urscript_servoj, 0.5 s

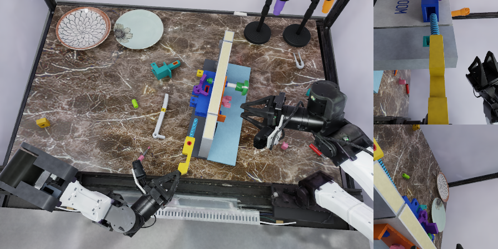R joints 34 44 39 -19 -42 -88, 167 -170 272, 24 93 -29, 39 18 90, 28. L joints -111 113 38 75 -71 -88, 15 -3 154, 76 -65 0, -1 -1 100, 16. Camera -156 -26 926, 39 1 -92, 6 -100 2
servoj([0.5967, 0.7599, 0.6871, -0.3327, -0.7295, -1.5278]) # right
rq_move(178) # right
servoj([-1.9395, 1.9672, 0.6658, 1.3125, -1.2408, -1.5409]) # left
rq_move(212) # left

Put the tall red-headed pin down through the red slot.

servoj([0.5092, 0.7198, 0.8253, -0.7804, -0.5303, -1.4046]) # right
rq_move(180) # right
servoj([-1.9019, 2.0372, 0.7265, 1.3519, -1.2105, -1.5335]) # left
rq_move(255) # left
